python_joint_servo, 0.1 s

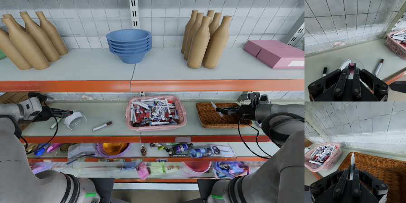R joints 48 -67 -118 -162 -58 170 -36, 404 -389 117, 62 51 -60, 43 -86 -29, 13. L joints -42 -50 112 -163 49 177 45, 378 495 117, 64 -27 -72, -35 -94 4, 15. Camera -28 0 622, 70 1 -71, 1 -100 -1
right.servo_j([0.840, -1.162, -2.053, -2.826, -1.020, 2.959, -0.622])
right.gripper.move(0.013)
left.servo_j([-0.742, -0.865, 1.947, -2.845, 0.860, 3.093, 0.790])
left.gripper.move(0.015)

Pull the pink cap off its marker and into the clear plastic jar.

right.gripper.move(0.000)
left.servo_j([-0.752, -0.876, 1.958, -2.836, 0.860, 3.092, 0.797])
left.gripper.move(0.000)
